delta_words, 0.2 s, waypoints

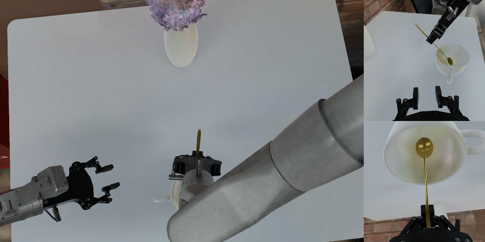R 31 898 153, 3 87 49, -100 0 7, 5. L -144 881 109, 84 44 33, 37 0 -93, 30. Camera 1010, 0 97 25, 100 0 0

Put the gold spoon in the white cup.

R left 1 down 11 near 11 tipaway 1 ccw 1 close 5 L right 0 tipaway 0 close 1
